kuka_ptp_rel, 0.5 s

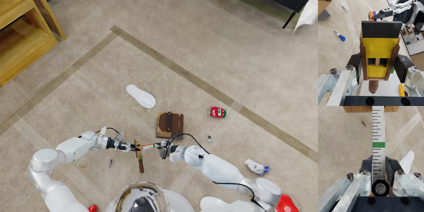R joints -24 34 -42 107 -4 -9 -22, 421 -43 246, 37 64 -67, 81 12 57, 18. L joints -6 -47 90 -64 -101 7 66, 398 66 252, -13 -96 -25, -55 -15 82, 44. Camera 80 -30 1531, 43 -2 -90, -1 -100 2

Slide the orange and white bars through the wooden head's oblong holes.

R: PTP_REL {A1 0.04, A2 1.52, A3 -0.30, A4 0.61, A5 -0.51, A6 -2.08, A7 -0.03}
R: GRIP(0.0)
L: PTP_REL {A1 0.00, A2 0.01, A3 0.03, A4 0.02, A5 0.06, A6 0.03, A7 -0.02}
L: GRIP(0.0)
